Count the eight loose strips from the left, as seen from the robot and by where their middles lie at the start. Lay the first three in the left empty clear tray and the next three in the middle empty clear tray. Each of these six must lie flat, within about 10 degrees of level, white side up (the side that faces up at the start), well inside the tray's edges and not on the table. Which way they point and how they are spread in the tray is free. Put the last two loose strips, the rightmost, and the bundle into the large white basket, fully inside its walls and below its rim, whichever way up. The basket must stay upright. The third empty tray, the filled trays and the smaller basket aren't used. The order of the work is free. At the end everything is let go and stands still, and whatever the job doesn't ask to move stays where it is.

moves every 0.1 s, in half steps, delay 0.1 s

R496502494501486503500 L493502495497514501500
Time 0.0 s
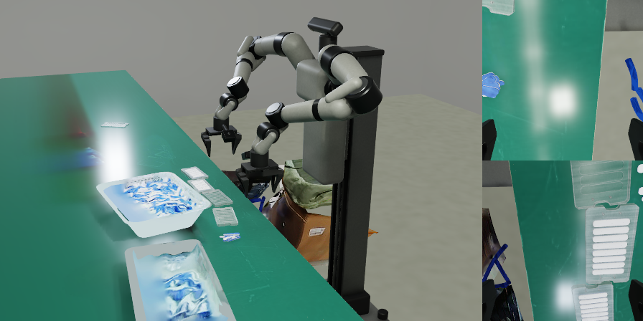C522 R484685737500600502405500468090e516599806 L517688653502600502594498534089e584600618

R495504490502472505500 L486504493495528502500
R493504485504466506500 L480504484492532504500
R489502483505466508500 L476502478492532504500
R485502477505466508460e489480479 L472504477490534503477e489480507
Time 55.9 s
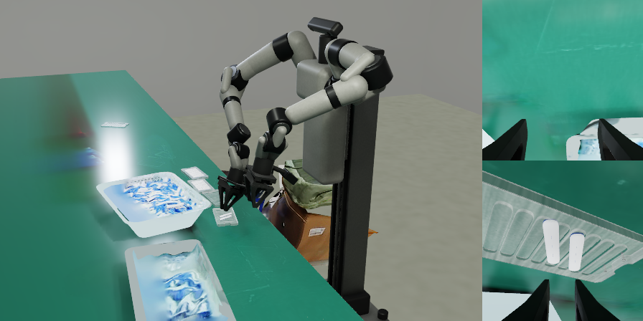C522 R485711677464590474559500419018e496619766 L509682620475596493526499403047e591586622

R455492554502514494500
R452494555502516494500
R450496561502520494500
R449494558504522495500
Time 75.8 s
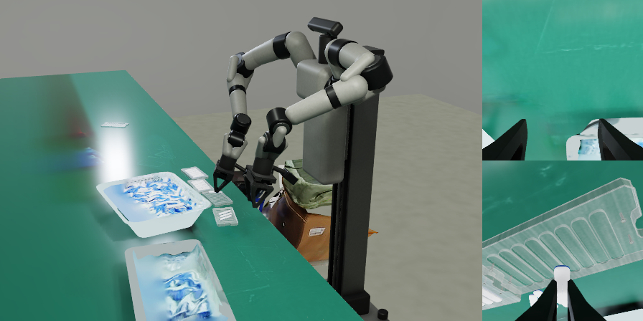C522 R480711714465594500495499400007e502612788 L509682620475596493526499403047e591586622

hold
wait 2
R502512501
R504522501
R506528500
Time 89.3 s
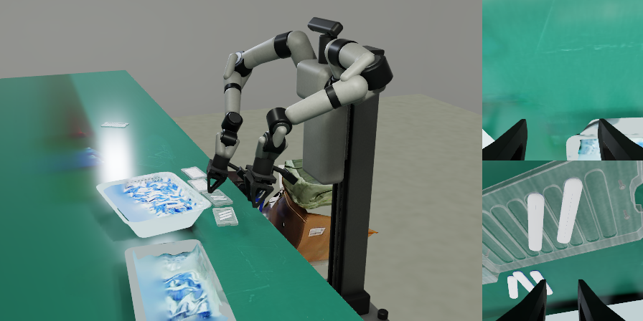C522 R473710711466594497510500400021e501610785 L509682620475596493526499403047e591586622

R420506509499476502500
R446494497499484504500
R467510490497480503500
R474534490497470501500
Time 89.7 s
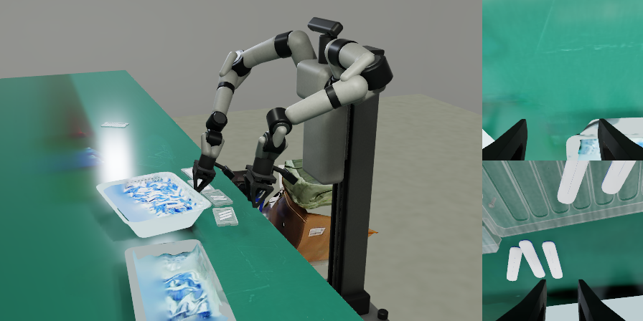C522 R461712712466594491526500403021e500610783 L509682620475596493526499403047e591586622

R478536501500482500500
R494524498
R500508487
R497506490
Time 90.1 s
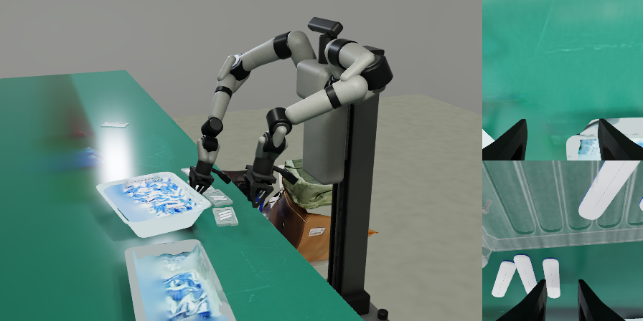C522 R459718713467594489533501406021e499612781 L509682620475596493526499403047e591586622

R496504499
R497504497
R500504494
R501504492
R503504491
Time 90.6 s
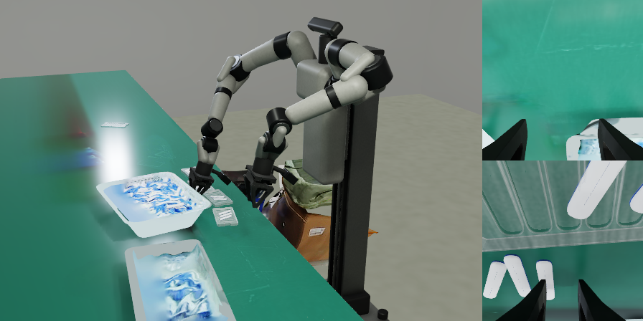C522 R459718712467594489533501406021e499613780 L509682620475596493526499403047e591586622

R504504489
R503490492
R503474497
R495468509
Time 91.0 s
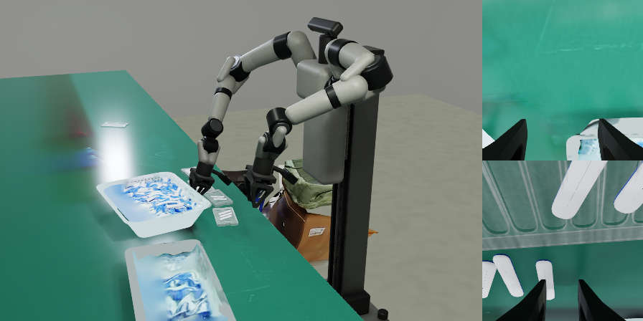C522 R460717710468594488534500406021e499613780 L509682620475596493526499403047e591586622

R482468525
R482488525
R490500511
R499508497
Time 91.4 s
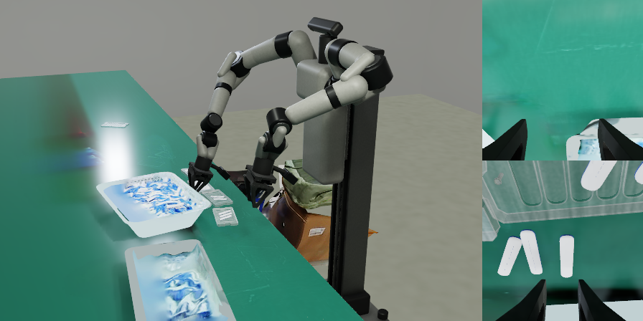C522 R458713714466594489533501406021e499610782 L509682620475596493526499403047e591586622

R499512496
R499510497
R497504497
R497500497
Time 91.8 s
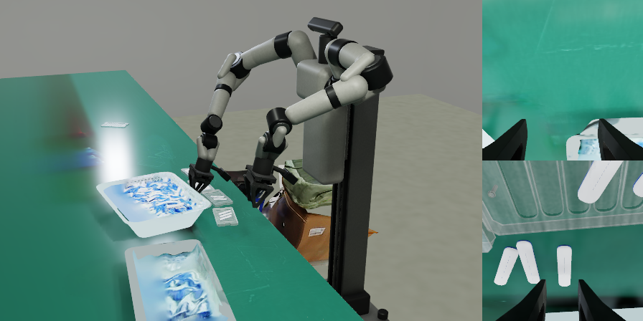C522 R459715714467594489533501406021e499611782 L509682620475596493526499403047e591586622

hold
R497500497
R497498497
R497500497
R497500497
R497500497
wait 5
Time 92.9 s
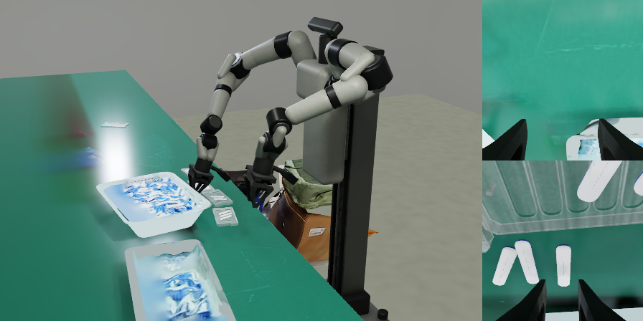C522 R459715713467594489533500406021e499611781 L509682620475596493526499403047e591586622

R496504499
R495510496
R495512496
R498506495500498500500
R497506497
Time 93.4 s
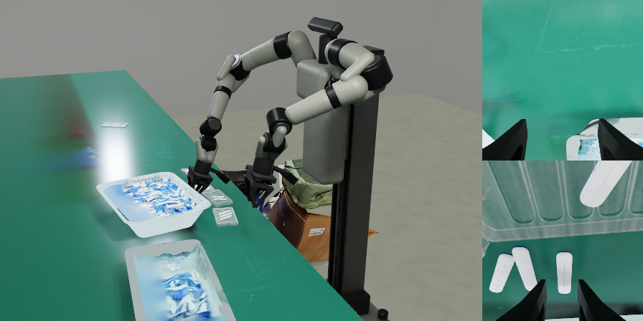C522 R458717713467594489534500406021e499612780 L509682620475596493526499403047e591586622

R499508497
R501508498
R501506498
R500504500
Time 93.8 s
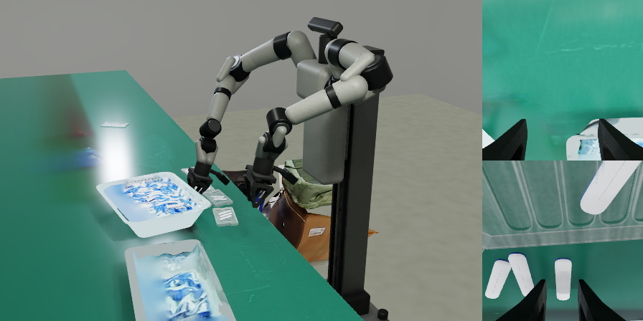C522 R458718713467594489534501406021e499613780 L509682620475596493526499403047e591586622

hold
R503504499
R502504501
R502504501
R502504501
R502504501
R502504501
R500504500500500500495
R502504501500500500495
R502504501500500500495
